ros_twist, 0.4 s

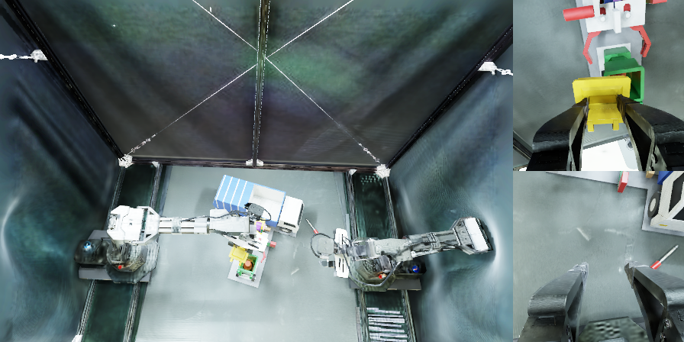R -6 -240 192, 7 50 -86, 100 -8 3, 36. L 11 36 196, -2 2 -100, -35 -94 -2, 30. Camera -218 11 1257, 44 -2 -90, 3 -100 3

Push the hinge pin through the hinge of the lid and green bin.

right_twist: {linear: {x: 0.000, y: 0.000, z: 0.000}, angular: {x: 0.00, y: 0.00, z: 0.00}}
right_gripper: {position: 0.035}
left_twist: {linear: {x: -0.033, y: -0.029, z: -0.052}, angular: {x: 0.00, y: -0.01, z: 0.17}}
left_gripper: {position: 0.000}
